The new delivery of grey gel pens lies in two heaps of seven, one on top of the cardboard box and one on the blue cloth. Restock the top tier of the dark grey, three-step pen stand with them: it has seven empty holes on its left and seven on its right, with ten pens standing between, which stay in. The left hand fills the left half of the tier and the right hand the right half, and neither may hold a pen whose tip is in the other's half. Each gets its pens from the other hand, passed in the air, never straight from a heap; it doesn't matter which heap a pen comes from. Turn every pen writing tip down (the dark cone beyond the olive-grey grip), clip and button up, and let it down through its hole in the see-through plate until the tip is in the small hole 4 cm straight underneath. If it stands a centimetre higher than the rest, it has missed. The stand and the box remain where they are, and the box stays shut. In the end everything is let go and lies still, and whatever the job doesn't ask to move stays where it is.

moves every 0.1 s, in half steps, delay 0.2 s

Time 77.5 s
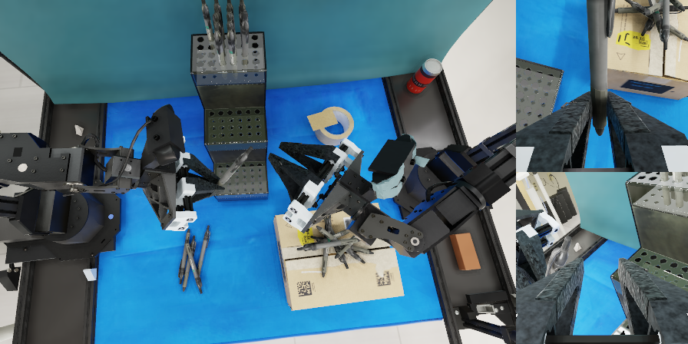C573 R506599287422505562561530574025 L484619279579561505523478405008

R508502463503496508500 L522434521528512483493
R510500463503496508500 L542440519520508484493
R508502465503496508500 L565454516512504487493
R508502467503496506500 L577464517505500491493
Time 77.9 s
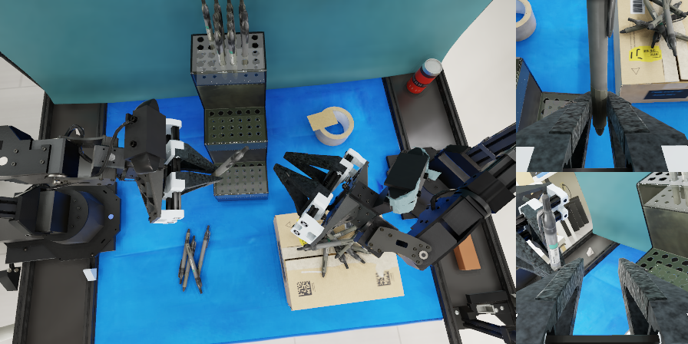C573 R508598283421500561557534575025 L484611282584554507511497401008

R505502474504496504500 L557470513503500492493
R492504485 L539470511503500492493
R478504497504498502500 L531470512503498492493
R469504506 L523472511503498492493
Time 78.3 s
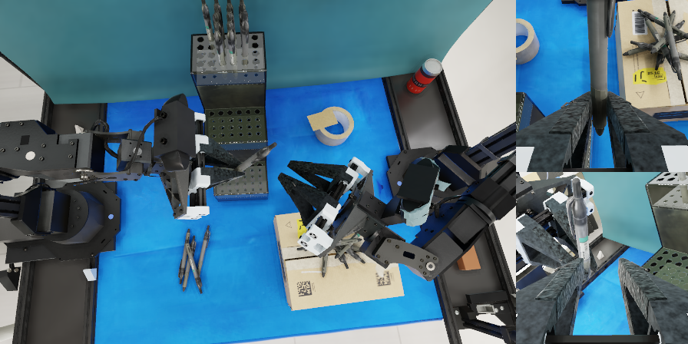C573 R509597279420497559554536576025 L494609283585553508509499400008

R464502518 L515474510501498492493
R466498518 L511472507501498492493
R470494515 L509472507501498492493
R475496509 L509474507501498492493
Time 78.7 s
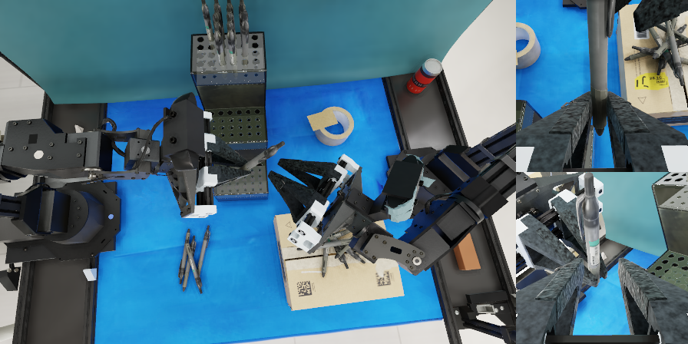C573 R505598281419496558553536577025 L496609283585553508509500400008

R484496502 L509476507501498492493
R486496502 L507480507
R483494504 L504488504
R481494506 L502494504
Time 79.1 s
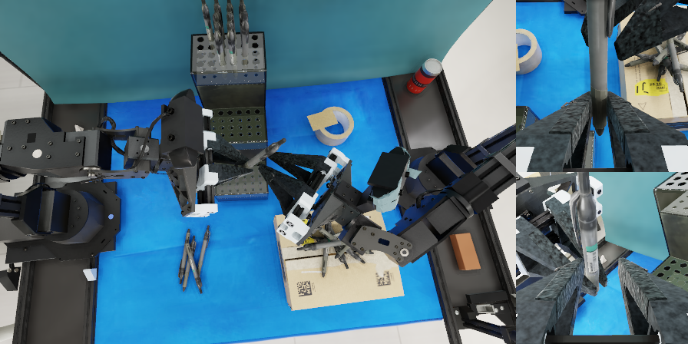C573 R502598283419496558553536577025 L497606284586551508510500400008

R481496508 L502496502
R483496504
R488498499
R492496497
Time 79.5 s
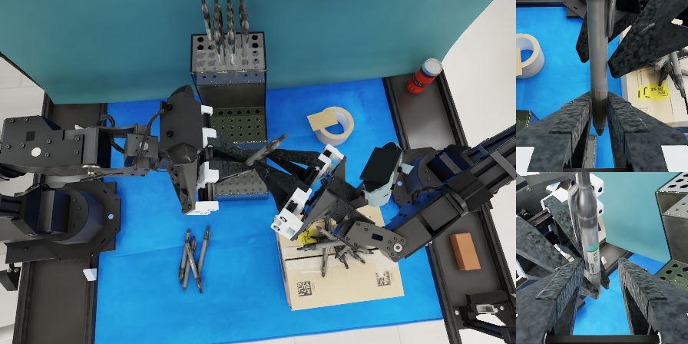C573 R500598285419496558553535577025 L497605284586550509510500401008

R495494495
R494494497
R494496497
R496496500
hold
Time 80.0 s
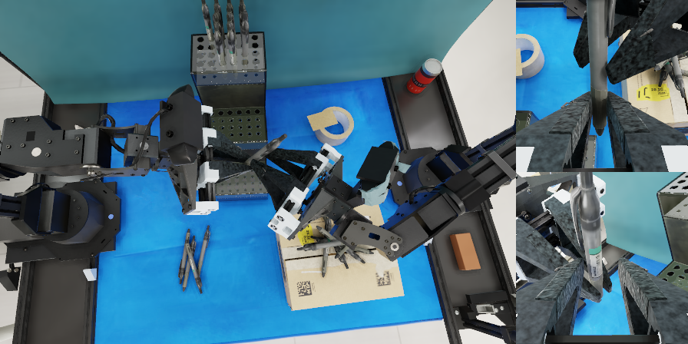C573 R499598285419496558553536577025 L497605284586550509510500401008

hold
hold
hold
hold
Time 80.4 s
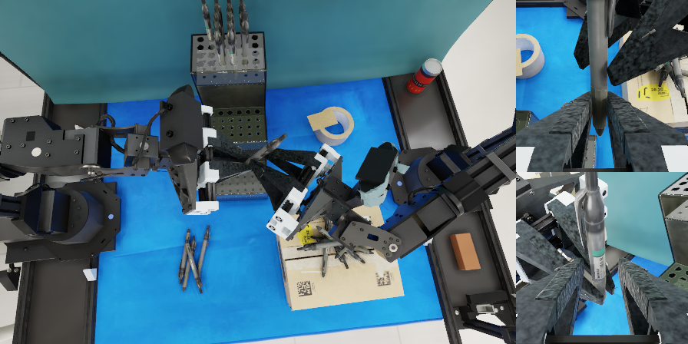C573 R499597285419495558553536577025 L497605284586550509510500401008

hold
R498500498500498496500
R498498500501498494500
R498496502499498492500
R496492502499498492500
R500492504
R500492502
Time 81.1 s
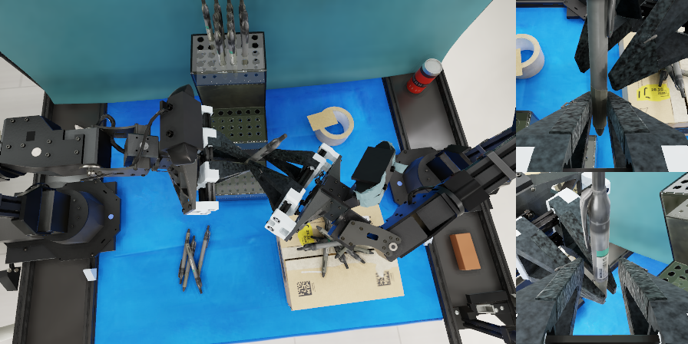C573 R498597284418497558554534577025 L497605284586550509510500401008

R502494502
R502492502
R502494502
R502496500
R504494502
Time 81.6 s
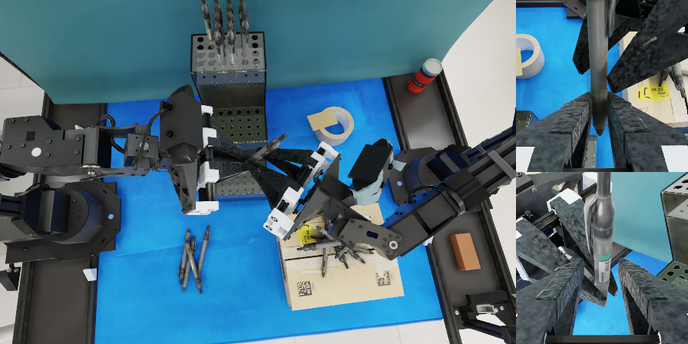C573 R498597284418499558554532578025 L497605284586550509510500401008

R504494500
R502494502
hold
hold
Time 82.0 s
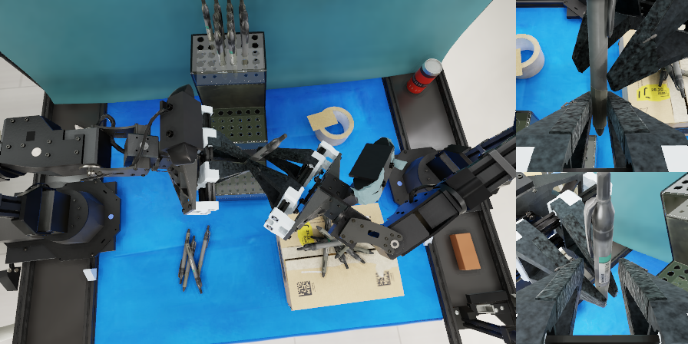C573 R498596285418499557554533578025 L497605284586550509510500401008

hold
R500500502498500500474
R500500500500500500474
R500500500500500500488
R500500500500500500492
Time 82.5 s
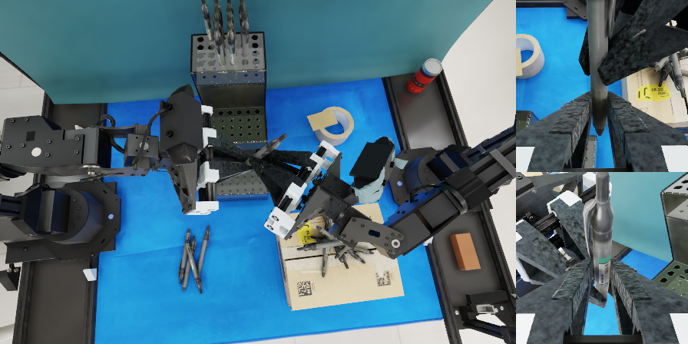C573 R498596285418499557554533578012 L497605284586550509510500401008

R500500500500500500492
R500500500500500500492
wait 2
L500498500500500500516
L498500500500500502516
L498500498500502502512
hold
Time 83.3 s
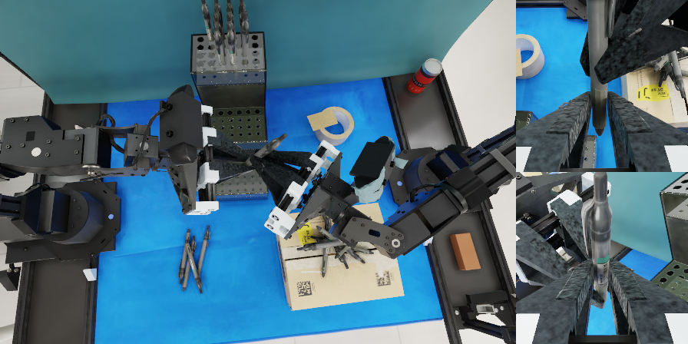C573 R498596285418500557554533577008 L497605284586550509510500401015

hold
hold
hold
L486492502
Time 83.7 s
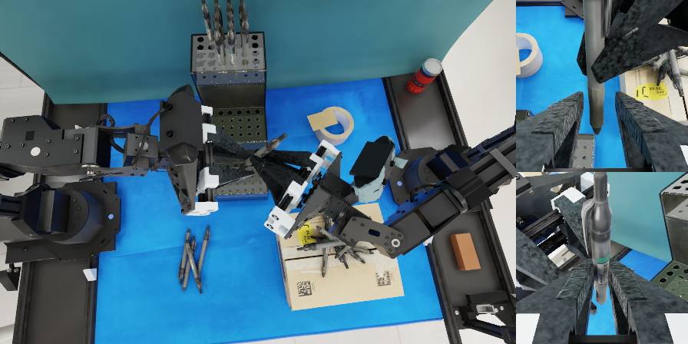C573 R498596285418500557554533577008 L497605284586550508510500400022

L474484499
R500500504500500498492 L461490489502504504500
R499502512501502494492 L458504479505508509500
R497500526501504490492 L472538464508514517500
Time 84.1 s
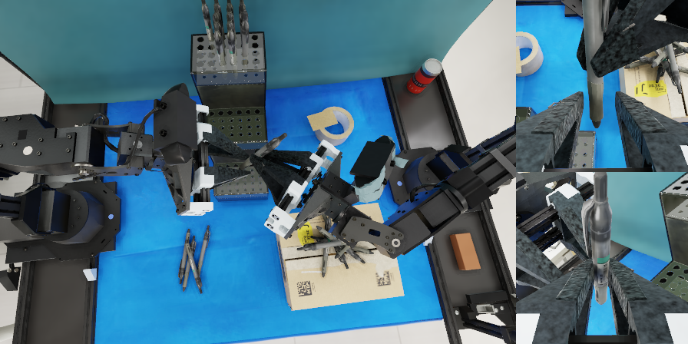C573 R498596285418500557554533577008 L495604284586550508509500400022

R496502536501508488492 L489564452511520523500
R496500532499506490492 L497566453509520523500
R496500534499506488492 L499574454509520525500
R496500534499506488492 L497580453511522527500
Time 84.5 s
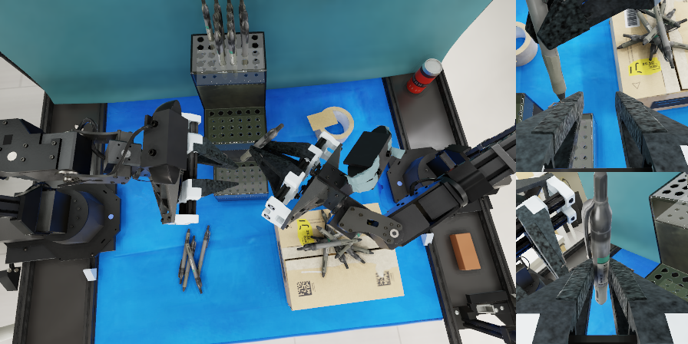C573 R498596289420503560558529576008 L491607279582556504501506400022

R498502530499504490492 L497574459509518523500
R498500532499504488492 L493574453509520523500
R498500536500504486492 L490580450511522525500
R498498530499504490492 L489568458509520523500
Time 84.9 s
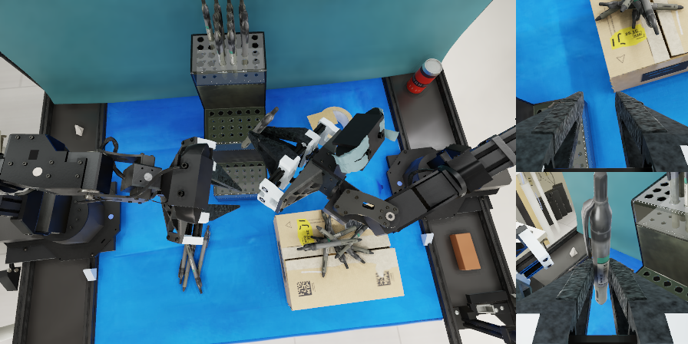C573 R497596295422508562562525574008 L492617272575566499489512401022

R498500534497504490492 L485570456511522523500
R500500536498504486492 L481576455511524525500
R498498532497502490492 L483566460509520523500
R500498534497502488492 L479568457509522523500
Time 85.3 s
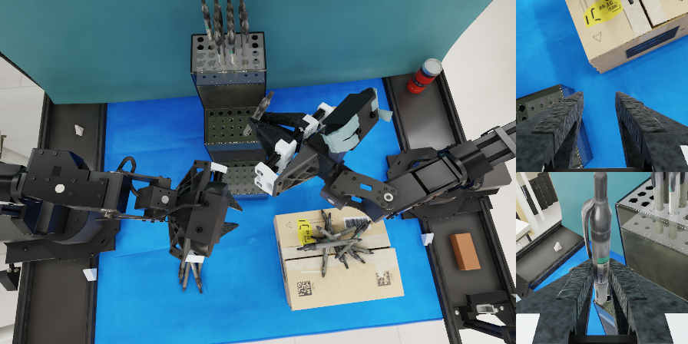C573 R497595300425514564566519573008 L491627265566575495475516405022

R500496538500502486492 L475572455511524525500
R500496530499502490492 L476562461510520521500
R500496532497502490492 L471564458510522521505
R502494538497500488492 L467568458511526523505
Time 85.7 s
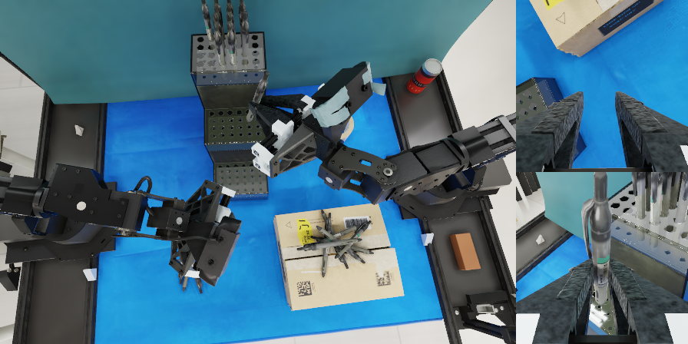C573 R497594307427520566568514571008 L489636258556583492460518410022

R500496530497500490492 L472558466510520521500
R502494534497500492492 L466560464510522521500
R502492536497498488492 L460568461511526523500
R501492528497498492492 L467552470510520519500
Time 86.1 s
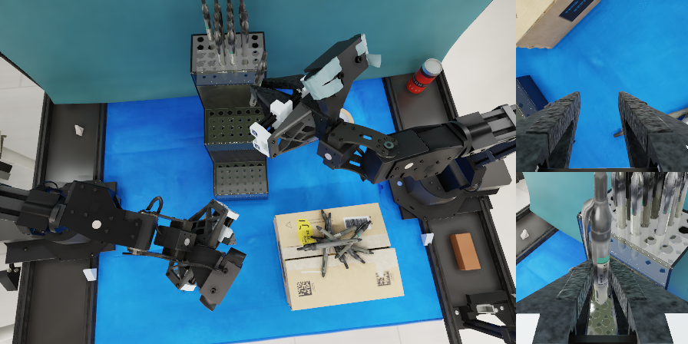C573 R498593313429525566570509571008 L485645252546588491447519417026

R502488532497498494492 L462556467510522521500
R502488534497496490492 L456564463511528525500
R503490529499498492492 L461550475510520519500
R504488531499498494492 L457550471510522521500
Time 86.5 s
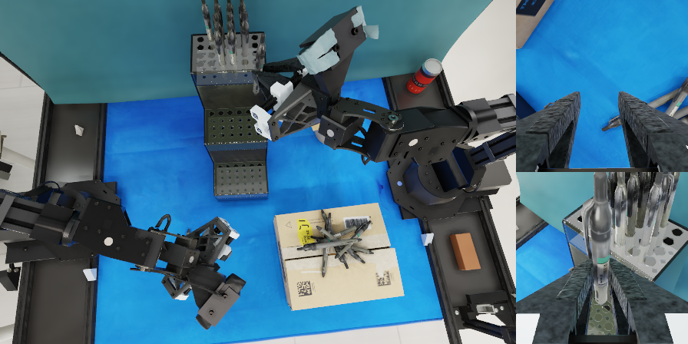C573 R499591318430529565569505572008 L481653247535593491434517427026

R504484533499496492492 L449560468511528523500
R497484540499496494492 L439566467513532528500
R491492543496496496492 L437562466513530528500
R489498529 L450548478510522521500
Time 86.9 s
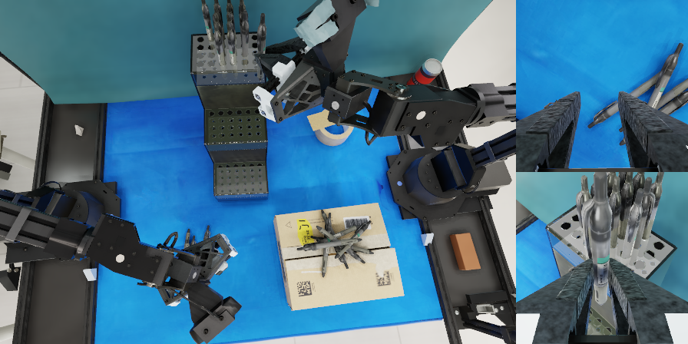C573 R500589323431533565569501573008 L477660242525597492424514437026

R482506520 L455540485508520519500
R474514517 L459536489508518517500
R472518515 L459534489508516517500
R472520515 L463528490506514515500
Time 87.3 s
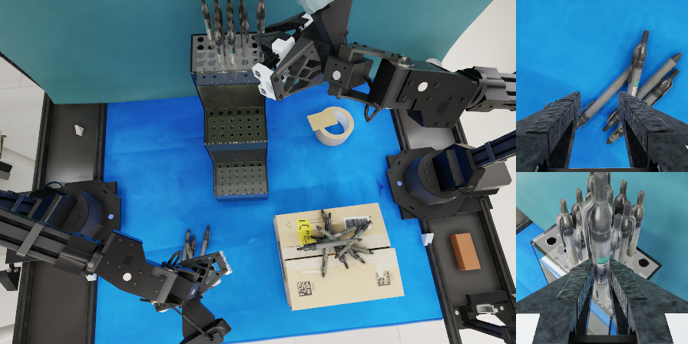C573 R499587330431534564568501573008 L470668237511599495413508452026

R477518511 L467524492505510513500
R481514508 L470518497505508509500
R483514508 L472518499505508509500
R481516506 L472518497505508511500
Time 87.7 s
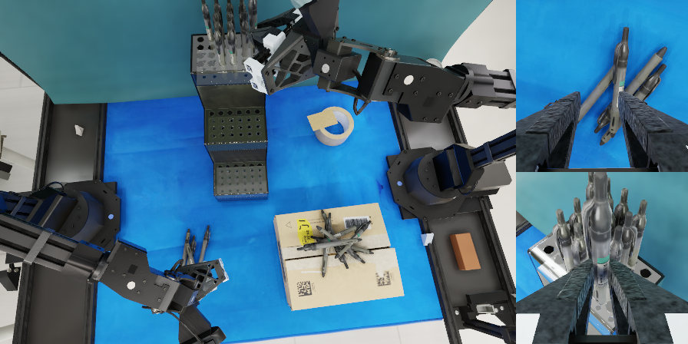C573 R496588332431534564568501573008 L466671236506600497409504458026

R479518508 L470520497505508511500
R479516508 L470520497505508511500
R483516506 L472516497503508508500
R488512503 L478514501503504506500
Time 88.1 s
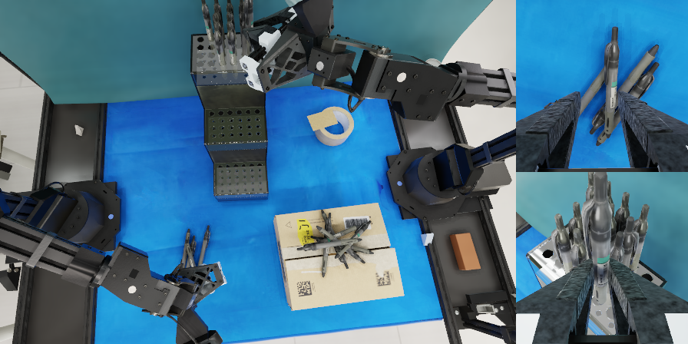C573 R495588333431534564568501574008 L465673235503600499408502461026

R488510501 L480510502503502506500
R490512501 L482510502501502506500
R490514499 L481510504501502506500
R490512501 L484508502
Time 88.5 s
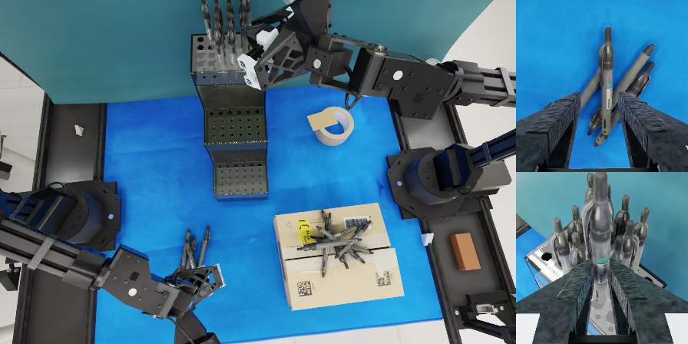C573 R494588334431534564568501574008 L463674234501600500407501464026

R492510501 L486508502
R494506499 L490504501
R498502498 L496500500
hold
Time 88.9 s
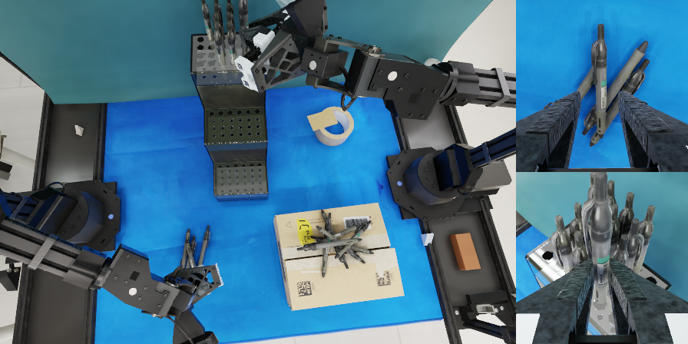C573 R493590334431534563567500574008 L462675235499600500407500464026

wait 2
R498508502 L500506500
R496512500 L500510500
R498512502502500500492 L502510500
R500516504 L502514500
R502520502 L502516500500498498500
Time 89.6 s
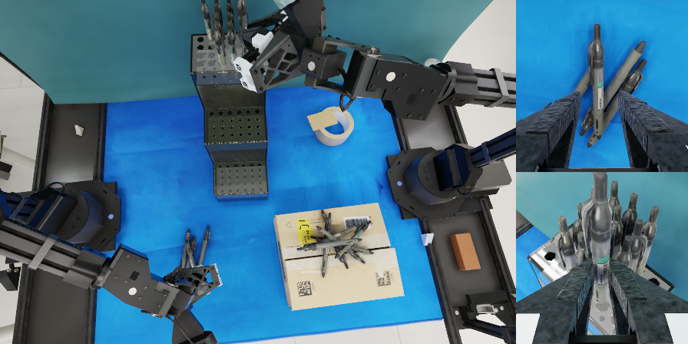C573 R493590334430534563567501574008 L461676235499600500406499465026

R502518502 L500516500
R504518504 L500516500
R504518504 L500516498
R504518502 L500516500
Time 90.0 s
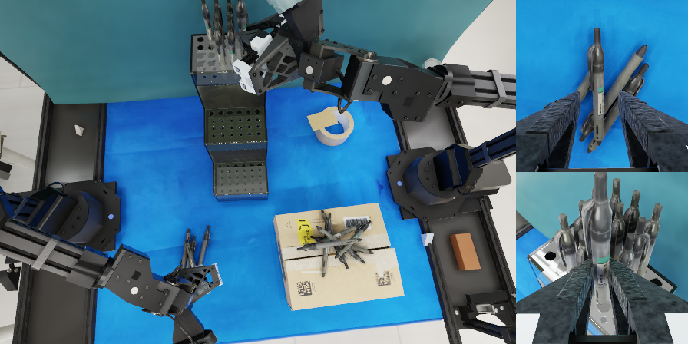C573 R492591334430533563567501574008 L461678235500600500406500465026

R504516502 L502516500
R502512502 L502518500
R504508502 L502514500
R504510502 L500510500
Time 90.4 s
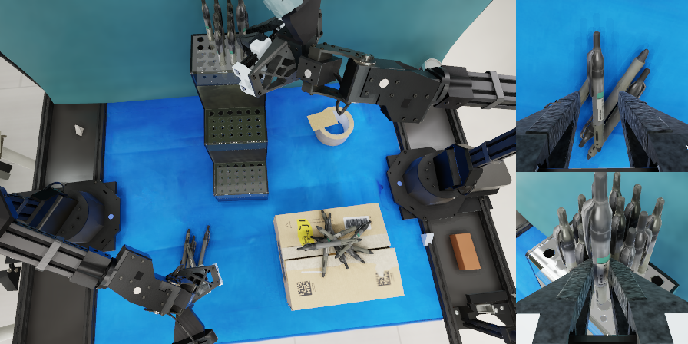C573 R492592334430533563567500574008 L461680235500600500406500465026

R504508502 L500506500
R504506500 L502504500
R502504500
L500504500
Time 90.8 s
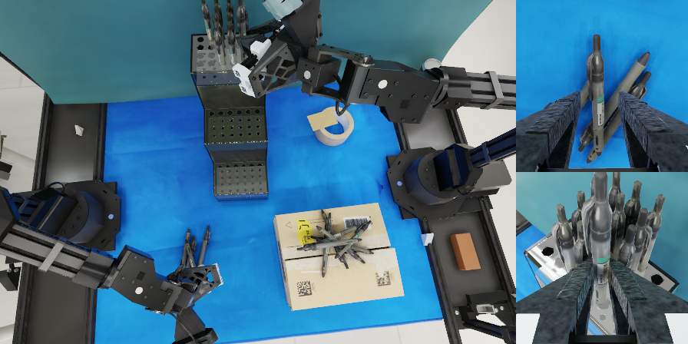C573 R492593335430534563567500574008 L461681235500600500406500465026

hold
hold
hold
hold
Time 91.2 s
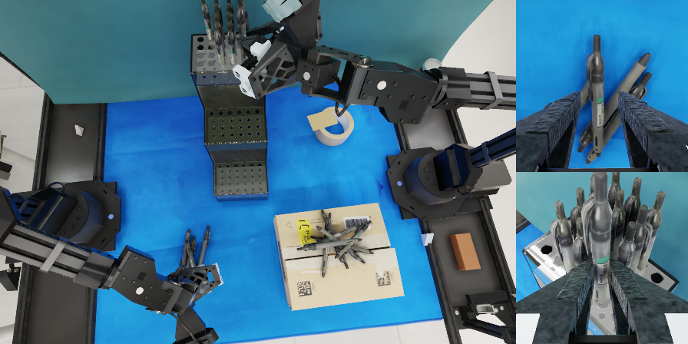C573 R492594335430534563567500574008 L461682235499600500407500464026

R502500500 L500506502
R502502500502498498492 L502510500
L500512502502502500500
R500500498 L498514502
R500504500 L498516502
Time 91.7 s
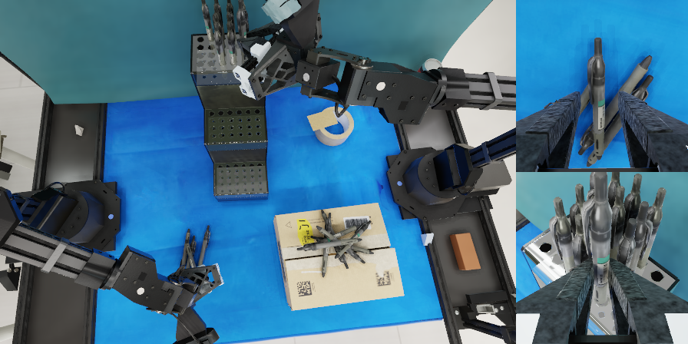C573 R492595335431534563567499574008 L461683235500600500407500464026

L498514502
R502506502 L498514502
R502510500 L498516502
R502508500 L498512502
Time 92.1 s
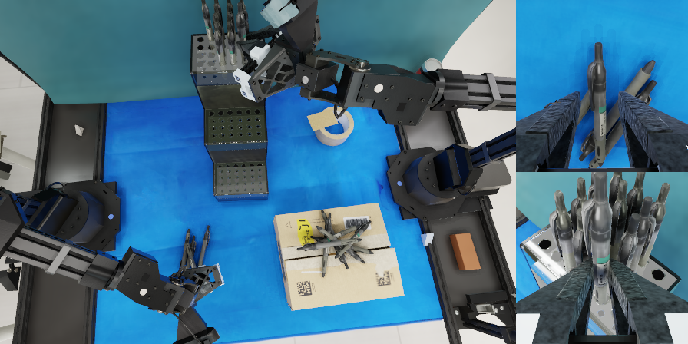C573 R492596335430534563567498574008 L462685235500600501406500465026

R502506500 L498510502
R504510500 L498512502
R504508502 L498512502
R504504502 L498510502
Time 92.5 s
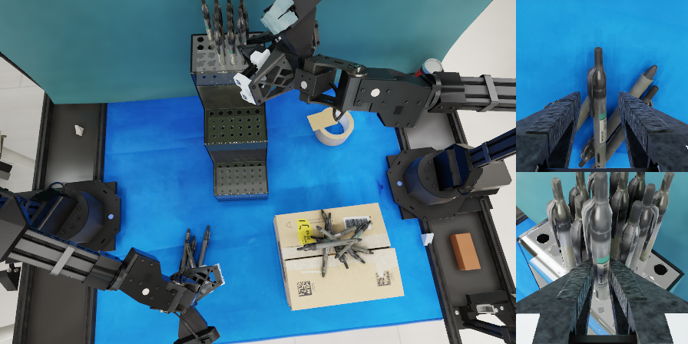C573 R492598335430534563567498574008 L462687235500600501406500465026

R502506500500502504492 L500512502
R504506502 L498512502
R502508500 L498514502
R500512498 L500516502
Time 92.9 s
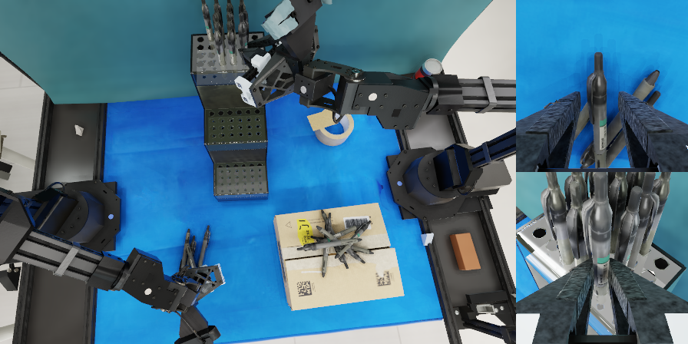C573 R492600335431534563567499574008 L462689234500600501406500465026

R500508496 L500512500
R500508498 L500508502
R500510498 L498504502
R500508498
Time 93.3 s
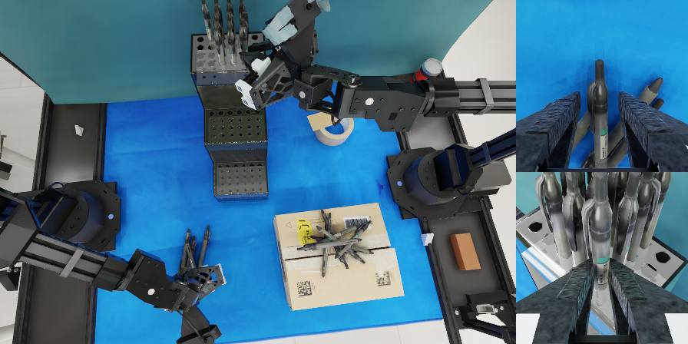C573 R492603335431534564568499574008 L462691234500600501406500465026

hold
hold
hold
R500496498
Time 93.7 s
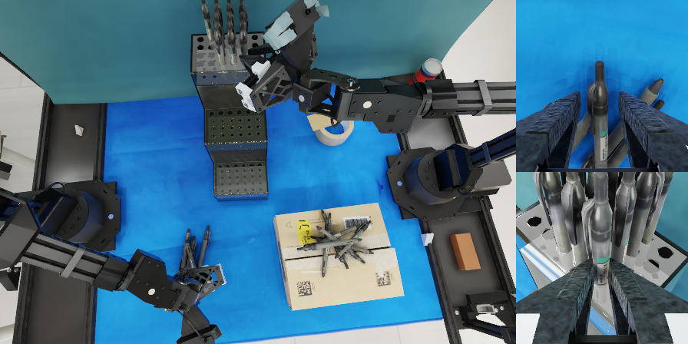C573 R492605335431534564568499574008 L462691234500600501406500465026

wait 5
R502500500500500502514 L502502502
R502500500498500502510 L502506504
R500500500500500500506 L502504502500500500473
L502502502500500500473
L502500502500500500486
L502502502500500500489
